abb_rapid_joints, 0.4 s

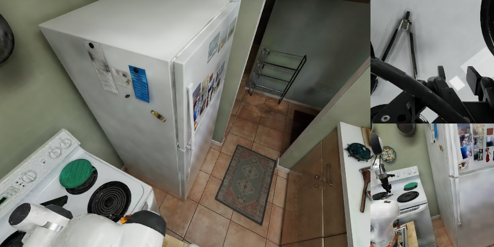R joints 68 6 27 -120 -6 128 -126, 572 40 79, 4 0 -100, -73 -68 -3, 36. Camera -2 -45 1056, 24 -59 -77, -93 -38 1
MoveAbsJ [68.0,6.2,26.9,-119.8,-5.7,128.1,-125.7], vmax, fine, tool0;
g_MoveTo 35.9;

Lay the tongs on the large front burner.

MoveAbsJ [71.1,12.7,29.2,-110.1,-8.7,121.2,-127.8], vmax, fine, tool0;
g_MoveTo 35.5;
